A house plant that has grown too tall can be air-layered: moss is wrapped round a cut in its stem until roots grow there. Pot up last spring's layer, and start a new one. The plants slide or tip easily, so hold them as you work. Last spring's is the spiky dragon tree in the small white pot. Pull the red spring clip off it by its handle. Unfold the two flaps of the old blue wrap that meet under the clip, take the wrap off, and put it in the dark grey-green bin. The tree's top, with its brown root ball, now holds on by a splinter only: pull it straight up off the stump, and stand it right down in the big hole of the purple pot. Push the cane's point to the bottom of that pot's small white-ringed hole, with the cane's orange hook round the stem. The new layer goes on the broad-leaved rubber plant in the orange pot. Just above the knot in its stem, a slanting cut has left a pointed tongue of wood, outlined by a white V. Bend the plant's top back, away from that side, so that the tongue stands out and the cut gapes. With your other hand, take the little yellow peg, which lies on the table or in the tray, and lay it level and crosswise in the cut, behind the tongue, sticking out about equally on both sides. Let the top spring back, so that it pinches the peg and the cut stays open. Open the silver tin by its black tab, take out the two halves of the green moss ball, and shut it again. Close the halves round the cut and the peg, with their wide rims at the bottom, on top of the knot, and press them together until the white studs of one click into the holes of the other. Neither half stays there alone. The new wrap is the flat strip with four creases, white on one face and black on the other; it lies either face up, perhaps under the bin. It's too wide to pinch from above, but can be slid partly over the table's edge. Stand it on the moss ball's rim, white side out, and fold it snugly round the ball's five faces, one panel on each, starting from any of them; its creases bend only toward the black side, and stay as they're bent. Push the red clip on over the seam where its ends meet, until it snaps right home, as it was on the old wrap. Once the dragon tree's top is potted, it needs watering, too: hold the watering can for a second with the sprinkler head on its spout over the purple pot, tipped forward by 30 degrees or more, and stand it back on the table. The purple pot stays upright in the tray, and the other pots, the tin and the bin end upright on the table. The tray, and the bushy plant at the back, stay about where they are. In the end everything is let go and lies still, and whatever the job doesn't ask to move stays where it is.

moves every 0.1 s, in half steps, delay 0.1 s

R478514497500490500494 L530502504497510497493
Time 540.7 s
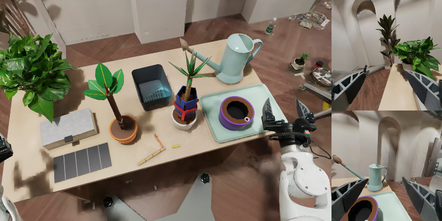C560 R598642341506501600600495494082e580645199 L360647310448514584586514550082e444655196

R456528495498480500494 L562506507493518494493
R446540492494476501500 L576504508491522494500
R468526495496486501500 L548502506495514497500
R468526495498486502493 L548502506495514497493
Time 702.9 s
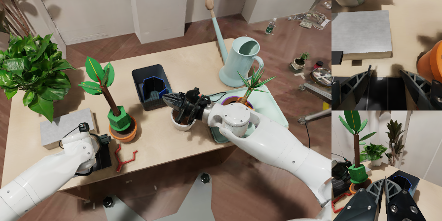C560 R501654352416523549550500587000e610625265 L430702327485588545595500531065e398617236

L508514481498506500500
L515506468498514500500
L519504459498524500500
L521504460500532500500
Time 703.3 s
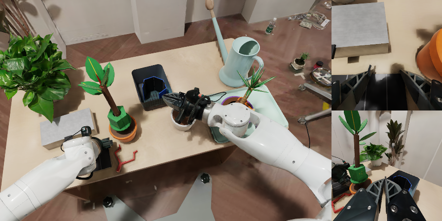C560 R501654352416523549550500587000e610625265 L433703323490588546598500521065e397616234

L520506457498534500500
L518508455498534500500
L514506454498534500500
L513506452498532502500
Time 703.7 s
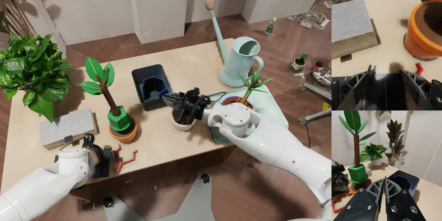C560 R501654352416523549550500587000e610625265 L437703316502588548600500496065e394612228

L510506453498532502500
L510504455498534500500
L504504454498532500500
L500504453498532502500
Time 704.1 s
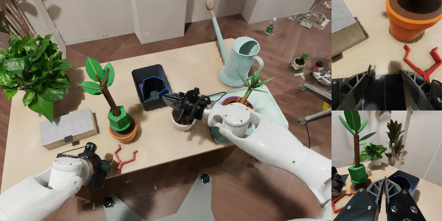C560 R501654352416523549550500587000e610625265 L439703308513588546596500473065e392607222

L500504453498534502500
L498504454498532500500
L494504454498532500500
L491504455498532500500
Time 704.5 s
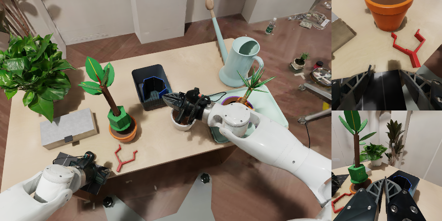C560 R501654352416523549550500587000e610625265 L439703300524588541586500450065e390602217

L489504455498532502500
L485504456498532502500
L483504457498530500500
L480504459498530500500
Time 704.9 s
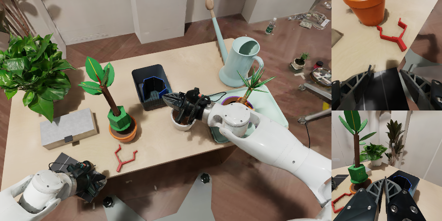C560 R501654352416523549550500587000e610625265 L438703292533588534572500431065e389598213

L480504461498530502500
L479504465500528502500
L486486479500514500500
L494470490
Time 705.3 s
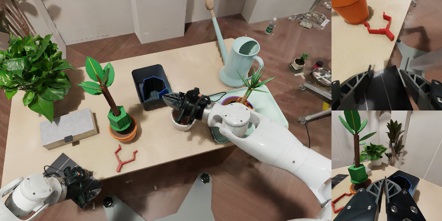C560 R501654352416523549550500587000e610625265 L435702286538588528558500419065e389595210

L504456501
L507452504
L504472501
L502490500
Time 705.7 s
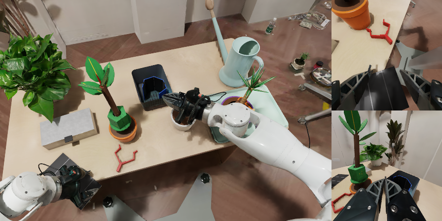C560 R501654352416523549550500587000e610625265 L435695287538588528559500419065e389593207

hold
hold
Le501506496
Le502512492
Le503520488
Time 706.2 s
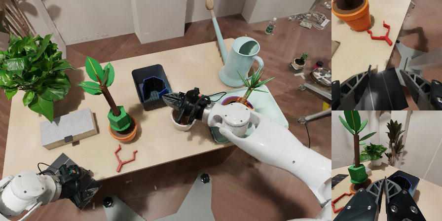C560 R501654352416523549550500587000e610625265 L436695286538588528559500419065e389593206

Le506530483
Le510544473
Le517562459
L497502497e524582446
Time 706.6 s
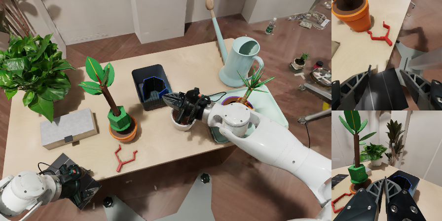C560 R501654352416523549550500587000e610625265 L436694287539588528558500418065e390596205

L493502494e535602434
L489502494e540608427
L479502491498494502500e538594430
L468502489497490503500e535578432
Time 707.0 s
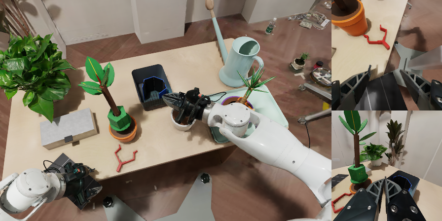C560 R501654352416523549550500587000e610625265 L440694288541587526554500416065e391602203

L460502487497488503500e530558439
L456504484497486503500e524540446
L460504485497488503500
L468504487497490503500
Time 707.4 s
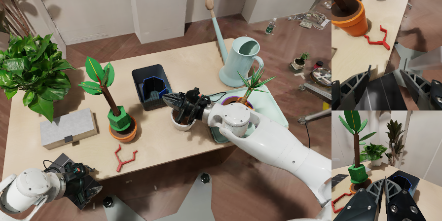C560 R501654352416523549550500587000e610625265 L439694288540587527556500417065e394609199

L476504489497494503500e509508479
L480504488e508510481
L484504490
L482504490
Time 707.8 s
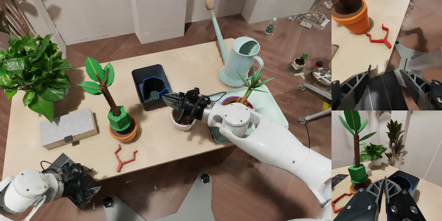C560 R501654352416523549550500587000e610625265 L438694288539588528557500418065e394610197

L482504488
L486506489
L492504492
L495502495
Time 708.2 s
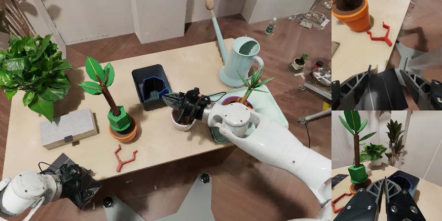C560 R501654352416523549550500587000e610625265 L436694287538588527558500419065e395610196

L497502497
hold
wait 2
L508502483508492490494
L517504467515482479494
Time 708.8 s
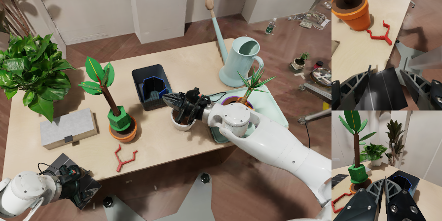C560 R501654352416523549550500587000e610625265 L436694286540586531560501420064e396610192

L520508453516478475489
L519504459518476473492
L519504459518476473481
L519504461518476473485
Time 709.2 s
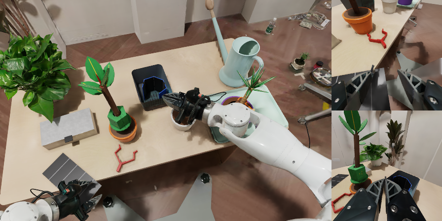C560 R501654352416523549550500587000e610625265 L441696277549572548572497430047e404610177

L516506463516476473483
L510508465514476472490
L504506470512474472495
L506506473511474470500
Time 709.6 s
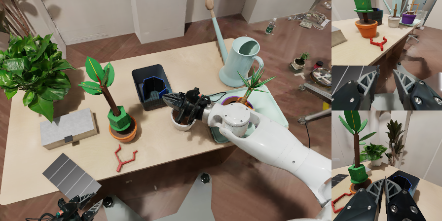C560 R501654352416523549550500587000e610625265 L443696271553555565581490443031e416613165

L505506477511474470500
L503508478510474472500
L500508480508476471500
L498506481508476471500
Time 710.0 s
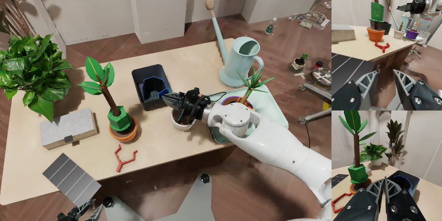C560 R501654352416523549550500587000e610625265 L444696267550539578587476456031e425617160

L495504487508474471500
L497506487507474469500
L496504489509476469500
L494504489508476471500
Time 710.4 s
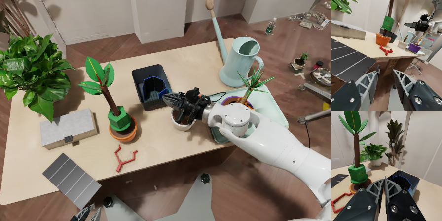C560 R501654352416523549550500587000e610625265 L442696265542523588586459470031e433621158

L492506490506476471500
L493504492507476469500
L491502494507474469500
L491504494506474471500
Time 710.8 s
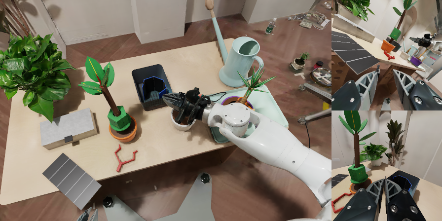C560 R501654352416523549550500587000e610625265 L440696263529511595580442483031e440625157

L491504494506476471500
L491502496507476469500
L491502496505476468500
L493504496505476468500
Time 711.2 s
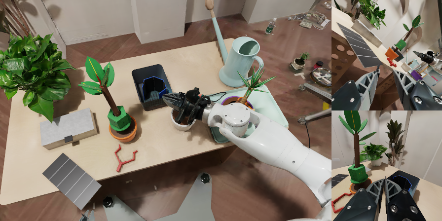C560 R501654352416523549550500587000e610625265 L437696262512502599567426493031e448628158

L491502496507476469500
L490502498507476469500
L490502498506476471500
L490502498506476471500
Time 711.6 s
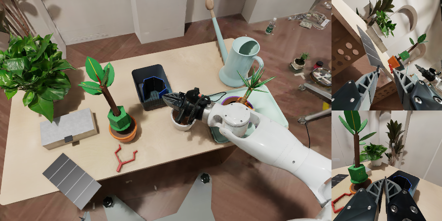C560 R501654352416523549550500587000e610625265 L435697261495497600550414500031e455630158

L491502496507476469500
L491502496507476469500
L490502498507476469500
L490500498507476469500
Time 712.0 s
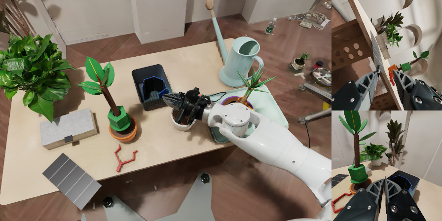C560 R501654352416523549550500587000e610625265 L432697259476495597530405503031e463631159

L490500498507476469500
L491500496507476469500
L493500496507476469500
L493500496507476469500
